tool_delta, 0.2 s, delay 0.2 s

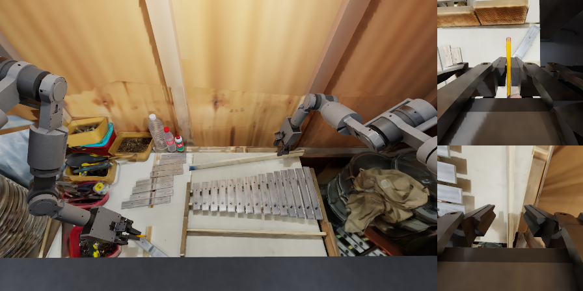R 305 870 619, -10 99 7, -15 -9 98, 49. L -313 837 191, 39 92 0, -2 0 -100, 6. Base. Camera 970, 0 81 59, 100 0 0

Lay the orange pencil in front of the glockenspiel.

R500500500500500500500 L521487501499494500494 B500500500
